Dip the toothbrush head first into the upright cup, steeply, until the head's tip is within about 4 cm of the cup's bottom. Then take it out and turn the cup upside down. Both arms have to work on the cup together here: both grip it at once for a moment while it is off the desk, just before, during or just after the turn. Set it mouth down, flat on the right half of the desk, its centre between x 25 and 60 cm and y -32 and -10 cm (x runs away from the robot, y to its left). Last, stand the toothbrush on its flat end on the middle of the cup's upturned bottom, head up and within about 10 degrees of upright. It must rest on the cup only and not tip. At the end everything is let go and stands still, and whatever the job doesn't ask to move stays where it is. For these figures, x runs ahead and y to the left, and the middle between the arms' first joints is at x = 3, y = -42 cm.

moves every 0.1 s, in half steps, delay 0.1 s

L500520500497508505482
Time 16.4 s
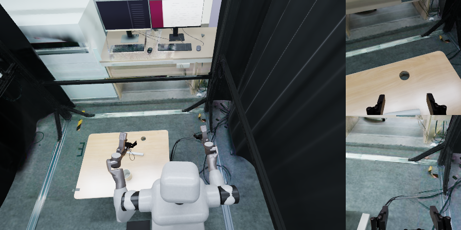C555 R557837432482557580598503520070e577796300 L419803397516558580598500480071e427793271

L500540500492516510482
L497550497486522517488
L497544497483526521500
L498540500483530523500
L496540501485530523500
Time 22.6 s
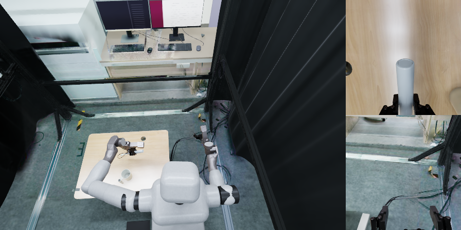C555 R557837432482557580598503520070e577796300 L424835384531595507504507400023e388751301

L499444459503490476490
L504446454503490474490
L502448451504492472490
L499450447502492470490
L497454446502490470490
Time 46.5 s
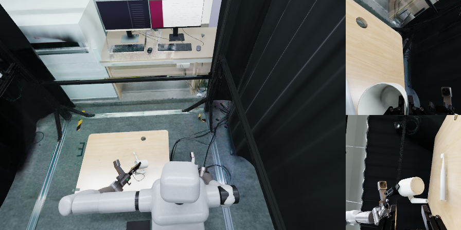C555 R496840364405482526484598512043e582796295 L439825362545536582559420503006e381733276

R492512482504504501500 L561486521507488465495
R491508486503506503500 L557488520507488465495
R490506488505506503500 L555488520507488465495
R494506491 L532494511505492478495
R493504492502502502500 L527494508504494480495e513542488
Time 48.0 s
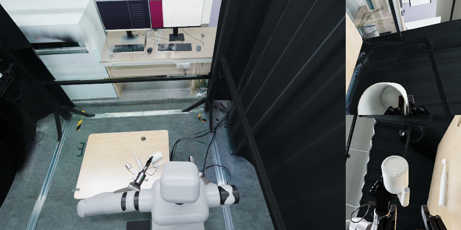C555 R493843360408478531483597519043e580797294 L461819371540505591515401499006e388758275

R496498499 L504498499
L505500497
hold
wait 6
R480492506498500498500
R461484510495500495500
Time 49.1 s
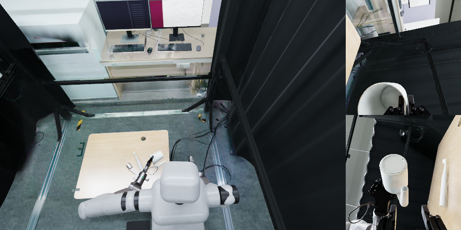C555 R492843361408478531483597519043e579797294 L462819371540505592514401499006e389760274

R470482508
R476486507
R473492511498498498500
R469486510
R476486509498498500500
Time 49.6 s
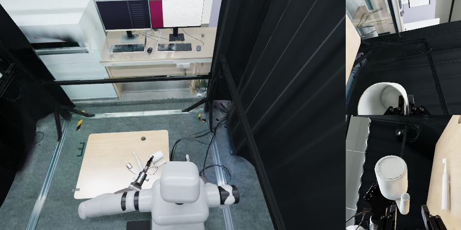C555 R483839363407481531486598516043e577797293 L462819371540505592514401499006e389760274

R483492504
R487492505
R486494507
R484494507
R485496505
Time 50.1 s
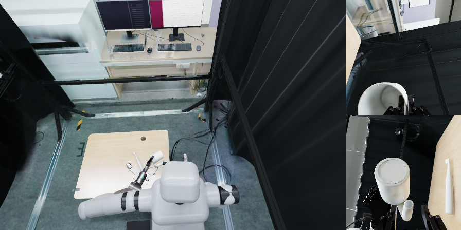C555 R479838364407481531486598515043e576797294 L462819371540505592514401499006e389760274

R487496505
R491498504
R495498503500500498460
R498500500500500498460
R500498500500500500471
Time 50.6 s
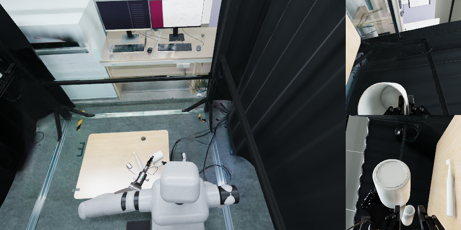C555 R477837365407482531486598515017e574797295 L462819371540505592514401499006e389760274

R502502500500500500484e509498506
R502502500500500500484e509498506
R502502500500500498484
hold
hold
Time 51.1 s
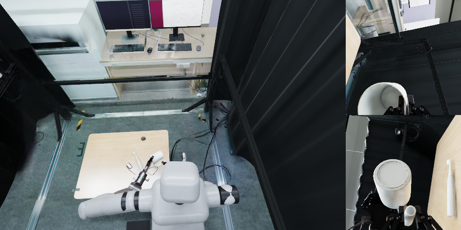C555 R477837365407482531486598515017e575797295 L462819371540505592514401499006e389760274

hold
hold
L498500500500500500531
L498500502500500500531
L498500502500500500525
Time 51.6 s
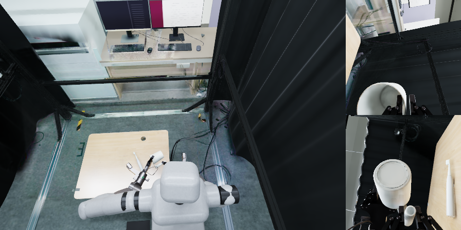C555 R478838365407483531487598515017e575797295 L462819371540504592513401499030e389760274

R496496499 L500502500500500500506
R498496500
R498496500
hold
L485500485
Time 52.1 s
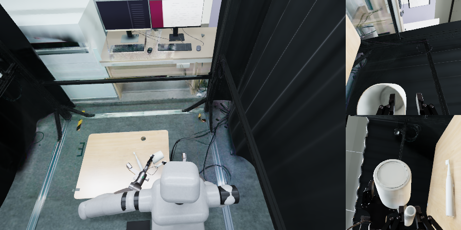C555 R478838365407483531487598515017e576797295 L462819371540505592514401499036e388759274

L470500467
L454510457492502507500
L448514456487504512500
R505500507508498491490 L452516465480506518500
R509502516516498481490 L461520473473508523500
